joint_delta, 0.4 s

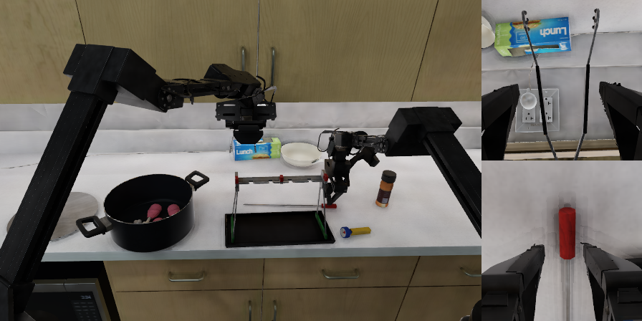R joints 4 67 -46 0 66 97, 588 -260 35, 4 0 -100, -100 8 -4, 31. L joints -31 39 -31 30 47 134, 602 7 278, 66 0 -75, 0 100 1, 65. Camera -189 44 591, 88 -3 -47, -3 -100 0

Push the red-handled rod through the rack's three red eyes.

R500500500500500500499 L499495502502499497501
